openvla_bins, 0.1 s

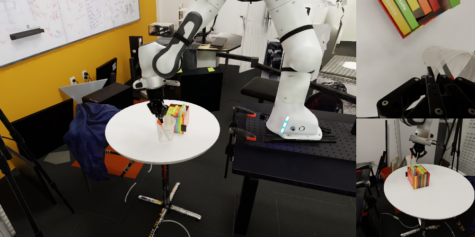R -82 12 1110, 14 92 38, 68 19 -71, 6. Camera 681, 0 -86 -51

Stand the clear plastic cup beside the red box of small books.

129 129 127 128 128 128 0
